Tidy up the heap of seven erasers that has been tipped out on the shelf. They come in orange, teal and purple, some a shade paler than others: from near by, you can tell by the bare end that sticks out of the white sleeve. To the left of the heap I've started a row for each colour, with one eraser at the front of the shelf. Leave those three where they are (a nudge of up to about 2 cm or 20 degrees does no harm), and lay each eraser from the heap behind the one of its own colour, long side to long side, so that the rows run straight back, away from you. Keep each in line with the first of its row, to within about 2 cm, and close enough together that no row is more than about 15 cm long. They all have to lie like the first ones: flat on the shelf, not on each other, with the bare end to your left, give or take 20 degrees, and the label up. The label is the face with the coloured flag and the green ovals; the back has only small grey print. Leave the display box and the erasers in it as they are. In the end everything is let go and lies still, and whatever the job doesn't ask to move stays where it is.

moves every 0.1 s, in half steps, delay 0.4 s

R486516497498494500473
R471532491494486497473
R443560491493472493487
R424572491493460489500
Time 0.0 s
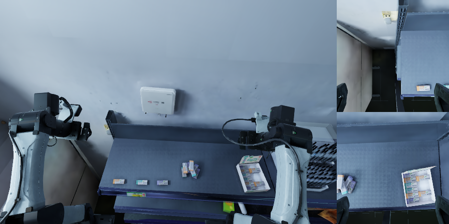C549 R588650338505589546600498492098 L411646347504588547600499492098

R407594490491450487500
R400608493489444487500
R396622493487440487500
R398626495487438487500
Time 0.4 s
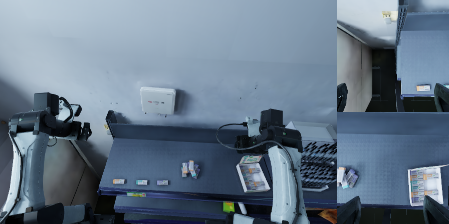C549 R584657338501591541600499499072 L411646347504588547600499492098

R400624495491436489500
R400626495491436491500
R414606500497442494500
R423586505502448498500
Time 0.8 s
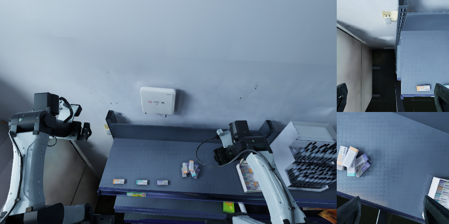C549 R563679337493594532594496534072 L411646347504588547600499492098

R447552509506462501500
R461532505504472502500
R476512502502482502500
R482504500502488502500
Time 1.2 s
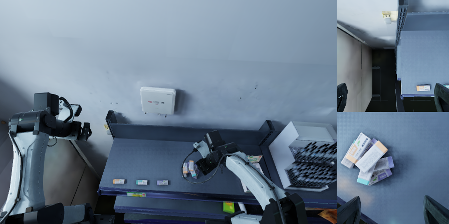C549 R547700337487596526578494563072 L411646347504588547600499492098

R486500501502492504500
R488500501502494504500
R488500499500494504500
R488500499500494504500
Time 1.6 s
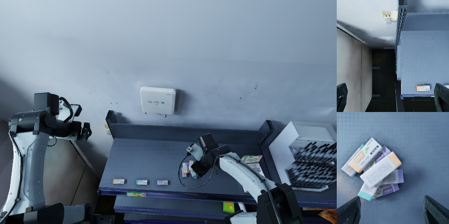C549 R543706338485595526570492571072 L411646347504588547600499492098

R490500501
R492498501
R496498500
hold
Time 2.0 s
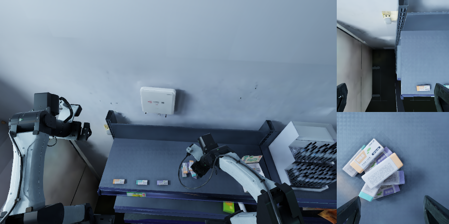C549 R542706338484595526568492573072 L411646347504588547600499492098

hold
hold
hold
hold
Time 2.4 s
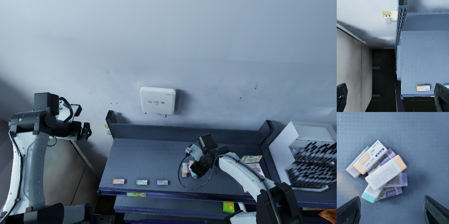C549 R541706338482595525567493574072 L411646347504588547600499492098

R493488513498516500478
R486478525492530501478
R479476532478568500490
R479480536466602499500
R484498527463628493500
R490512519463644487500
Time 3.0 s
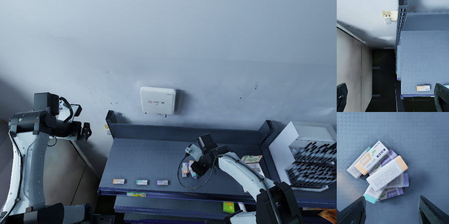C549 R540706338482596523568495573055 L411646347504588547600499492098

R497520512473622486500
R501524512485598485500
R505528509495564488500
R505532509499538490500
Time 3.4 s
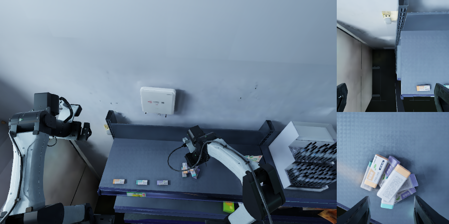C549 R535705340492599507592505538050 L411646347504588547600499492098

R507526507501522492500
R512526503501512492500
R514520497501508492500
R514514497501506492500
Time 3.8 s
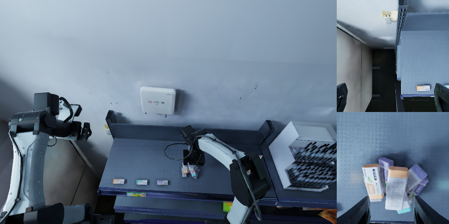C549 R534710341498600497600502495050 L411646347504588547600499492098

R514510497499506492500
R514508499501504492500
R512508499501504492500
R512508499501504492500
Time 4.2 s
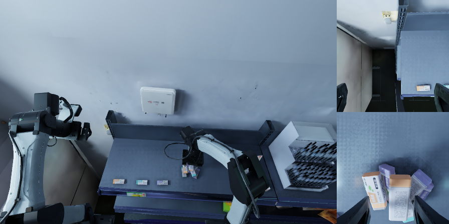C549 R533713341498600498599502490050 L411646347504588547600499492098

R508506501501502494500
R504504500
hold
hold
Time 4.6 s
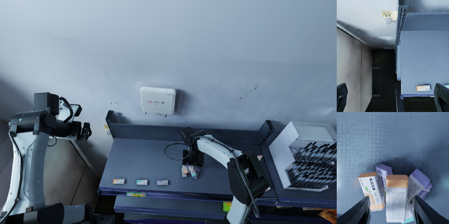C549 R534713341499600498599500488050 L411646347504588547600499492098

hold
hold
R500500500500500502460
R500500500500500502460
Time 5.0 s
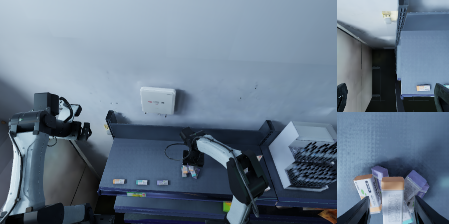C549 R535714341502600498599498488050 L411646347504588547600499492098

R500500500500500500481
R500498500500500500491
R500498500500500502491
R500498500500500502491
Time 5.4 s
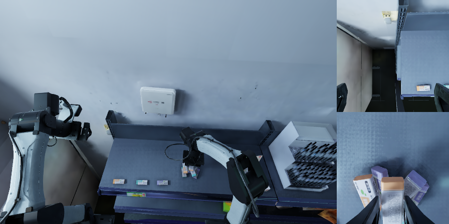C549 R535714341502600498599498488024 L411646347504588547600499492098

R498476504506500505490 L515510493498506496490
R495452508513500509490 L529518487497512490490
R499430506519500512490 L562534475496526476495
R502410504525502514490 L593540468499540462500
R496404498512510545490 L634550462505556444500
R489406491495514576490 L660556460510566431500
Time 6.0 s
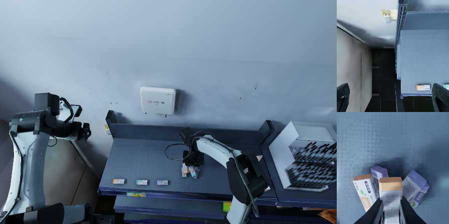C549 R535714341502600498599498488019 L411648347505589545600498492091

R458414478478516608490 L679556454515572421500
R419416463470512632490 L687550451520572413500
R382418447463508645490 L690546447524568410500
R369410438458506655490 L686546440522564408500
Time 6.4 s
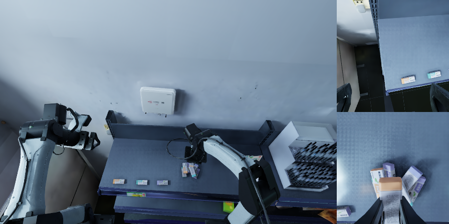C549 R535702343489599508598512484019 L423659342528588539595480477089

R371402442455502649490 L682548438514556407500
R383392443449496640490 L676554436502550410500
R418396448448490608490 L668546437489540425500
R450420431431480572490 L659548446475532444500
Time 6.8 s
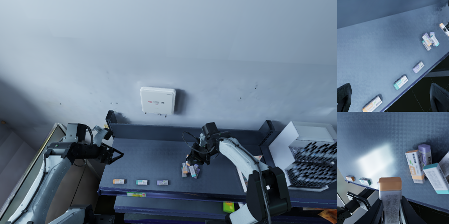C549 R526696340436577501573561470019 L450673339570563534568456441089

R477454442432480538490 L641528477473516465500
R492492457433484512490 L626506507480500480500
R499506472448488501490 L596482525491490487500
R497496484476490502490 L575464533501486488500
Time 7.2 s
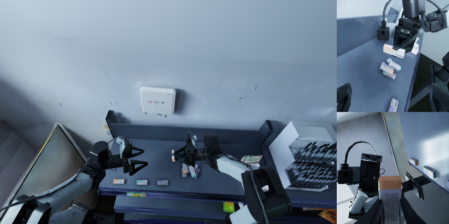C549 R508683341402519503517595476019 L481678335597513519522458412089

R497496486488492501490 L550474529503488492500
R499496488494492501490 L536478521505492494500
R499494488498492502490 L527478516505494494500
R499494490 L521476510505496494500
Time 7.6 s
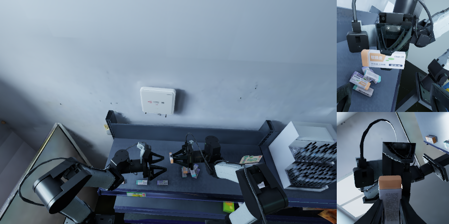C549 R507680336400507495509588453019 L501683332599505511512448415089

R499496494 L517478508505498494500
R498496498 L513480507504500496500
L514480505504500496500
L514480505505502494500
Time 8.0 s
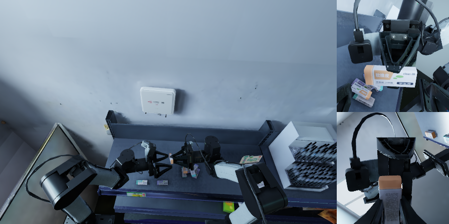C549 R506680335401507492510586449019 L505683334599505515515447416089

L512480505507502495500
L510484503
L506490499
L504494498
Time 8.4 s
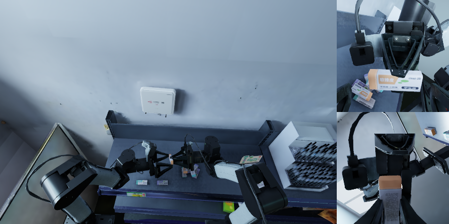C549 R506680334401506491510585449019 L506683334599505516516447417089

hold
hold
hold
hold
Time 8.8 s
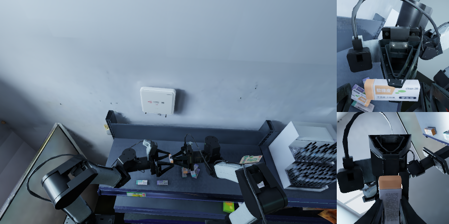C549 R506680334401506490510585449019 L507681335599503516515448416089

hold
L500500500500500500460
L500500500500500500460
L500498500500500500475
L500500500500500500489
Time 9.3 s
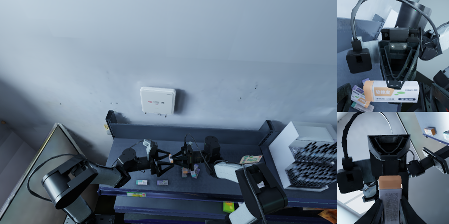C549 R506680334401506490510585449019 L507680335599502516515449415089

L500500500500500500490
L500500500500500500490
R500500500502500500526
R500498500502500500526
